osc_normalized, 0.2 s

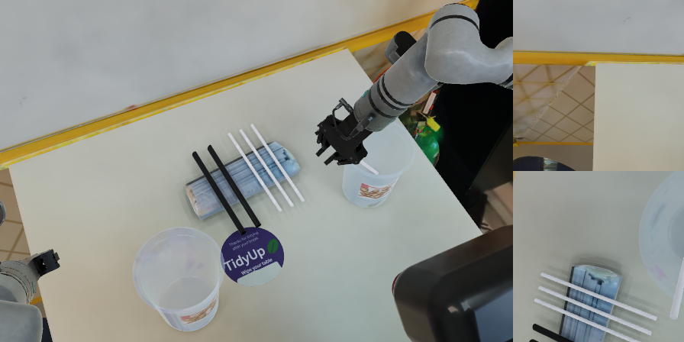R 428 -87 194, 25 28 -93, -87 -35 -34, 15. L 396 394 267, 57 2 -82, 3 -100 0, 19. Camera 7 233 973, 48 -22 -85, -41 -91 0

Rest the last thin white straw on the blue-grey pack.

[0.000, -0.116, 0.144, 0.106, 0.206, -0.276, 0.53, 0.000, 0.000, 0.000, 0.000, 0.000, 0.000, 0.38]
